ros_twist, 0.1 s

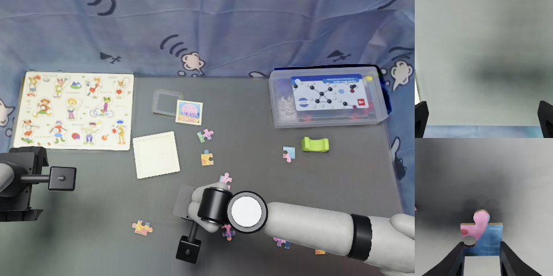R 267 2 42, 0 1 -100, 26 97 1, 27. L 302 331 138, 0 0 -100, -100 -4 0, 89. Camera 230 -6 743, 29 -1 -96, 1 -100 1

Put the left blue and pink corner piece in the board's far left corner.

right_twist: {linear: {x: 0.016, y: 0.033, z: 0.006}, angular: {x: 0.04, y: -0.01, z: 0.14}}
right_gripper: {position: 0.022}
left_twist: {linear: {x: 0.000, y: 0.000, z: 0.000}, angular: {x: 0.00, y: 0.00, z: 0.00}}
left_gripper: {position: 0.089}
